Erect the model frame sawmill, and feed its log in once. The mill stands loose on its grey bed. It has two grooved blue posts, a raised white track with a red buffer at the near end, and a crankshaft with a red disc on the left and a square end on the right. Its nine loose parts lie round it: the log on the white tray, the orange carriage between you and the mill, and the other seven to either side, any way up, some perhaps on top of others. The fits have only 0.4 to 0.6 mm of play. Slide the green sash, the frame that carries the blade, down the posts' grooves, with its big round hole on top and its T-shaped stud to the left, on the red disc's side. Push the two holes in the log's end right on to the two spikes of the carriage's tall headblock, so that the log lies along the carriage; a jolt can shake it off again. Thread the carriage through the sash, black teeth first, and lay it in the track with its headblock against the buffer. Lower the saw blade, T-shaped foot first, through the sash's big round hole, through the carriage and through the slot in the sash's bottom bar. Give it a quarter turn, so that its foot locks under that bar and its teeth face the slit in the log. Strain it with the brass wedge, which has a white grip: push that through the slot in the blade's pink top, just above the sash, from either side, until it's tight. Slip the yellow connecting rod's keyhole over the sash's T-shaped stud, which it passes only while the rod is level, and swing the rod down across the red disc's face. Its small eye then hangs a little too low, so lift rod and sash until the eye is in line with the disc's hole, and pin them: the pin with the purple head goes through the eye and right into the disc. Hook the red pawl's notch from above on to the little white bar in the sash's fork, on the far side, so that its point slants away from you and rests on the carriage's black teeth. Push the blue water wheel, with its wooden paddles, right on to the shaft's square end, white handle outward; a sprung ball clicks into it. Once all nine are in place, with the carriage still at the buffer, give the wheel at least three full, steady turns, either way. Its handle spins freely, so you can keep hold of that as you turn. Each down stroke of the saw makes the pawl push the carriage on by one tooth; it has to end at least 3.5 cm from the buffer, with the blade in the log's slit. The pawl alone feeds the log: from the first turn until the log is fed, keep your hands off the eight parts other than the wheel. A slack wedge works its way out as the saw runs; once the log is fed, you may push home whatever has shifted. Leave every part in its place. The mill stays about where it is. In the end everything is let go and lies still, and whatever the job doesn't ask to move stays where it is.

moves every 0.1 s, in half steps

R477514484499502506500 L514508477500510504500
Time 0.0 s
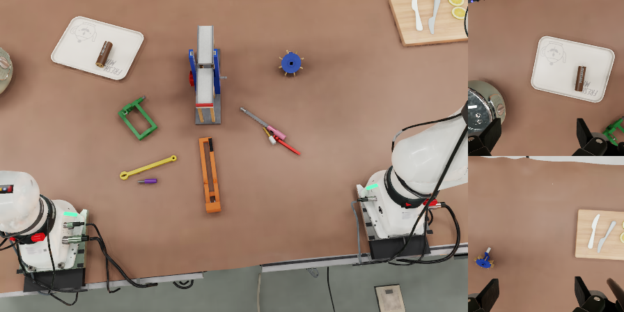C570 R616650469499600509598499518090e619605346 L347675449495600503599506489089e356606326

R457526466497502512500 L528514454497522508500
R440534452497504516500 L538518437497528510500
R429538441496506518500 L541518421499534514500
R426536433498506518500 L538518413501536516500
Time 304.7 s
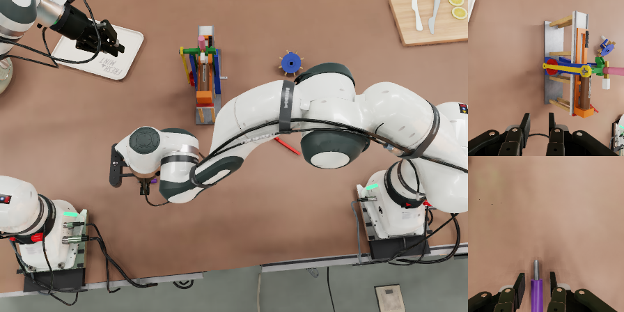C570 R425770326475597499496500600034e545650327 L418701401557582501582443501026e361598293

R498500500500500500467
R498500500500500500467
R496500500500500500467
R496500500500500500484
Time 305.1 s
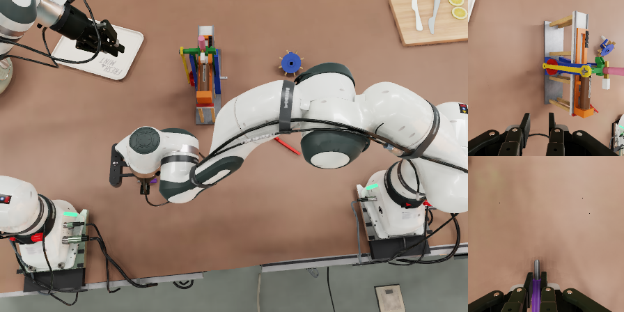C570 R425770326475597499496500600013e545650327 L418701401557582501582443501026e361598293

R496500500500500500487
R496500500500500500487
R496500500500500500487
hold
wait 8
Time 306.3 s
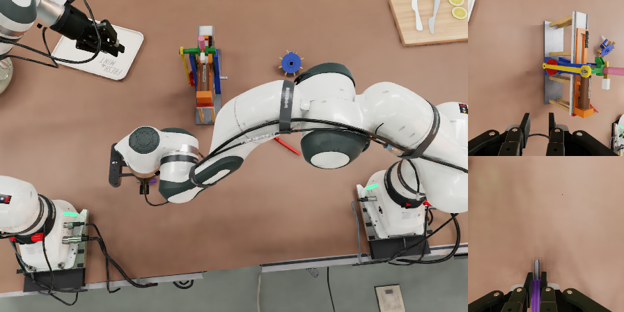C570 R424769326475597499496500600013e545650327 L418701401557582501582443501026e361598293

hold
hold
hold
hold
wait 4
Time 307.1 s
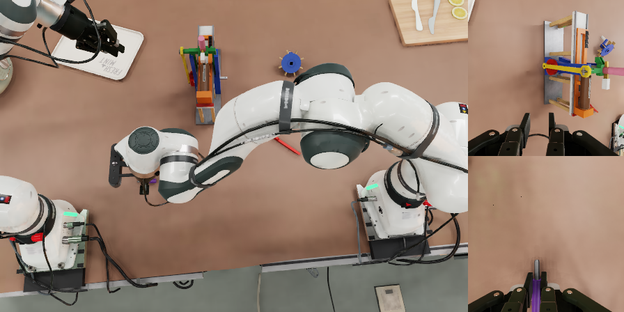C570 R424770326475597499496500600013e545651326 L418701401557582501582443501026e361598293

hold
hold
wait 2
R502470500 L498486498491490493508
R502440500 L499472494479482486508
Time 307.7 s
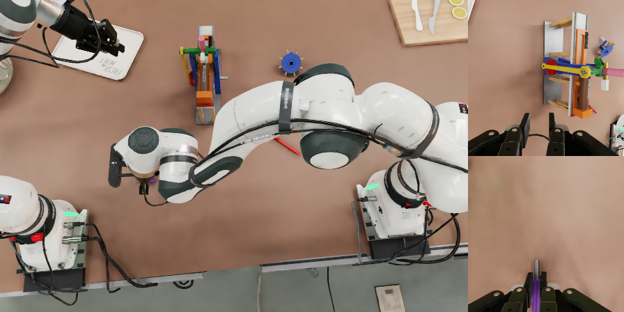C570 R424769326474597499496500600013e545651326 L418701401558581501581442504030e360598293

R502442500 L497472492481484488508
R508432501505492494490 L495460490477484486500
R512432501511482491490 L497446488476480482500
R516436505517470487490 L497434484470476479500
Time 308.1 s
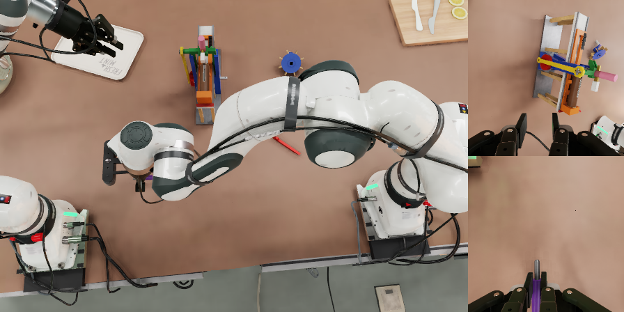C570 R423761326477597500491498600013e547647326 L418697400564576497575437520034e360598293

R513440513522462484490 L494430481468474477500
R514446525528458482490 L490430477468472477500
R513450533530456483490 L488432475468472477500
R510452541532456483490 L489442469468472479500
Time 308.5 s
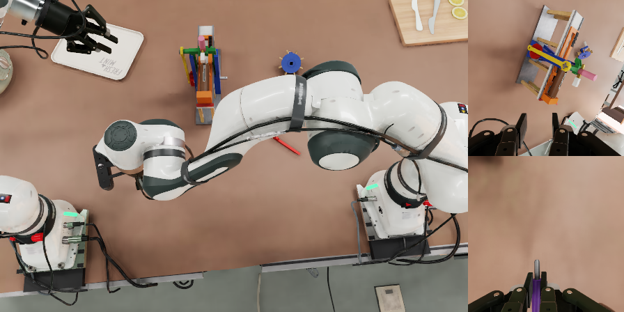C570 R425754327484599505473491596013e547646324 L418690398573569495565434538034e358598290

R512454545532456481490 L487452461468472479500
R511452551532456481490 L490478455466472479500
R509454555534456483490 L490498451466472479500
R507456557534454483490 L496516453466470479500
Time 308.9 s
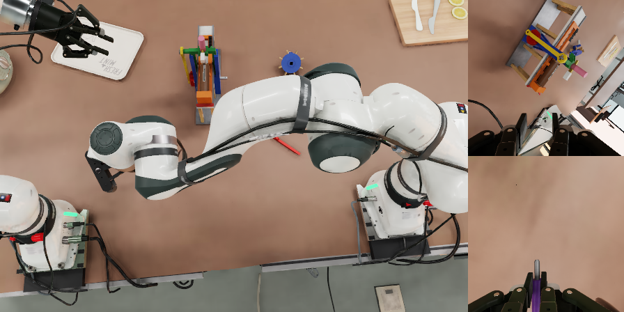C570 R427747332492598515448483583013e547646323 L418686393581558496549437560034e357598287

R507458559534454483490 L500526460466470479500
R509456559534454483490 L519530470475478484500
R507456561534456483490 L534532479483484488500
R508456563534456483490 L529520489490490495500
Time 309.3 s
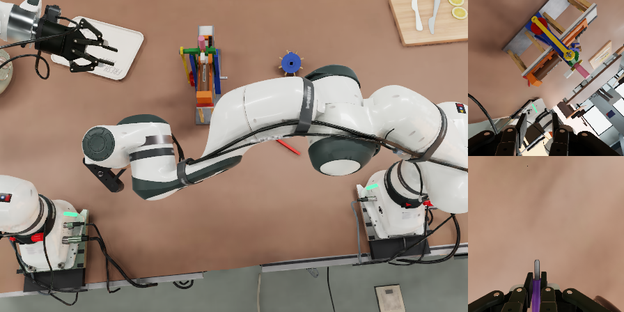C570 R428742338495596527428478566013e547646322 L420690389587550498536442573034e357598286

R510454563534456483490 L520514496496494500500
R510452563534456481490 L510506501
R514450564534456481490 L504502504
R514448564534454481490 L502502504
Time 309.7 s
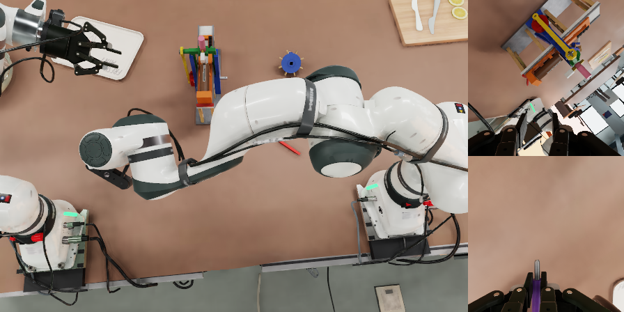C570 R428737345496592538413478544013e547645321 L422691388587549498534442574034e357598286

R514446564534454483490 L502502504
R518448564534454483490 L502502504
R524450564534454481490
R529452563534454481490
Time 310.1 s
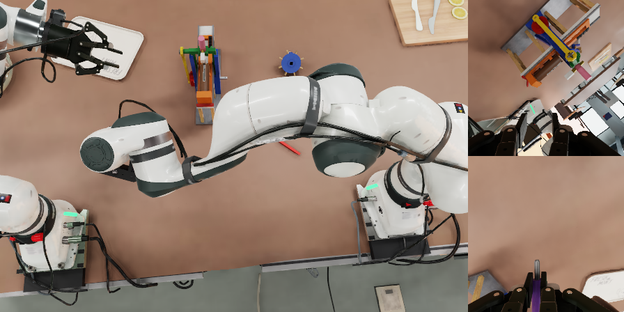C570 R428731353495587550404482520013e548643321 L423692388587550499534443574034e357598286

R529452561534454481490
R529454559534452483490
R529454559532452483490
R529456557532452483490
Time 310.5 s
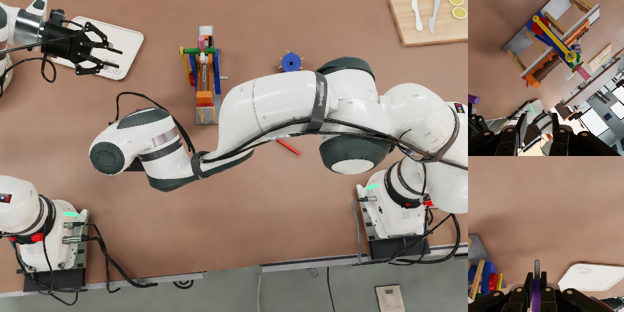C570 R429726361490579560401491496013e551638321 L422692389587550499534443574034e357598286

R531456557532452483490
R531456555530450483490
R531458553530450481490
R534458551528450480490
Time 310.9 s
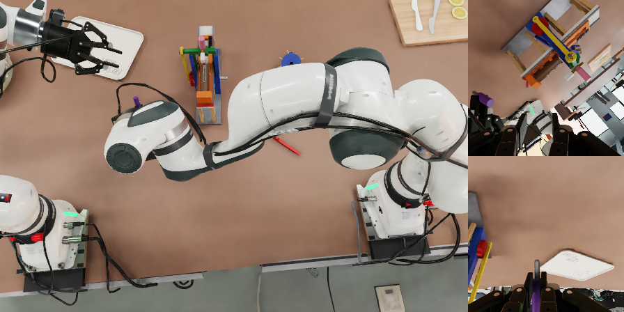C570 R430720369483571568404502473013e555633321 L422692389586550499534443575034e357598286

R534460551528450480490
R534462549528450480490
R536464549526450480490
R536466545526450480490
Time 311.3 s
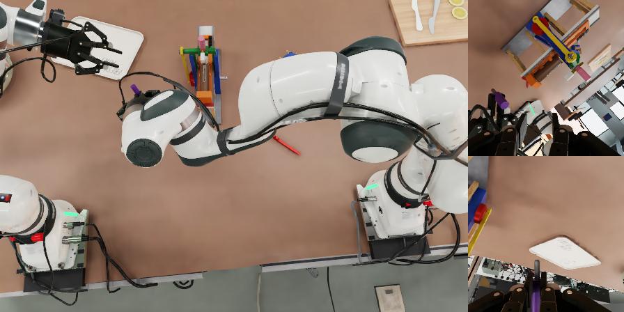C570 R431715376473563572413517453013e559627323 L422692389586550499534443575034e357598286

R536466543526450480490
R536466541526450480490
R537468539524450480490
R537472535524450478490
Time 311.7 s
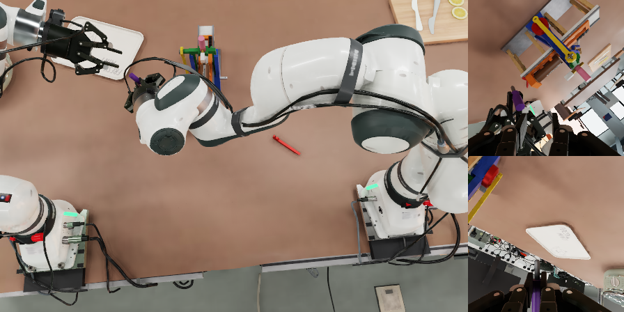C570 R431709384462556573428532438013e563623325 L422692389586550499534443575034e357598286

R537476531522452480490
R534484519516462483490
R535488513513466485490
R532490507513470485490
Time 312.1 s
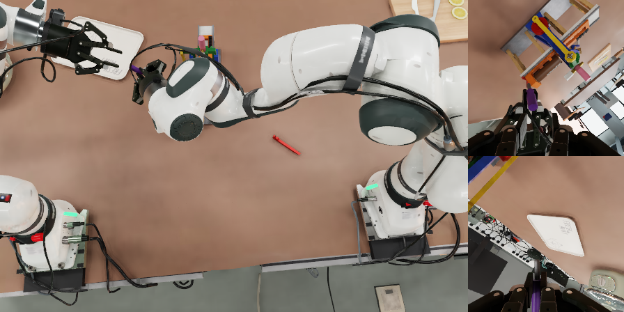C570 R433706389454552571442543431013e567620327 L422692389587550499534443574034e357598286

R530492505513470487490
R530494505511474489490
R530494505511470487490
R532494507513466485490
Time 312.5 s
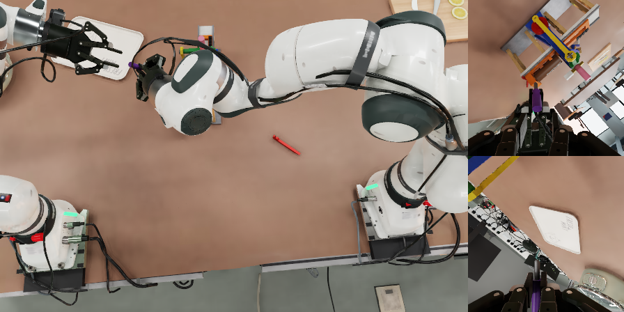C570 R432704391448549570453552428013e568619328 L422692389587550499534443574034e357598286

R532494505514466483490
R534498501507474487490
R533502495503484490490
R531506489501488494490
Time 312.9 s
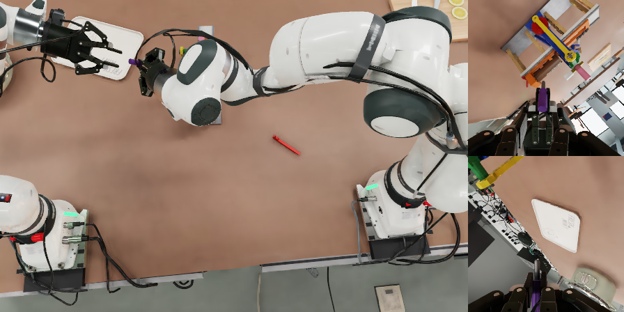C570 R433703393444549567462557427013e569618330 L422692389587550499534443574034e357598286

R529508485498492496490
R529508485498492496490
R529508487498492496490
R529506489498494498490
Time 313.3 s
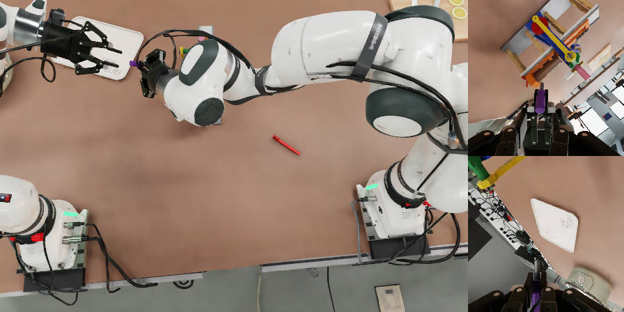C570 R434703392443549566466558426013e570618329 L422692389587550499534443574034e357598286

R525506494
R516506497
R506504499
R498504500
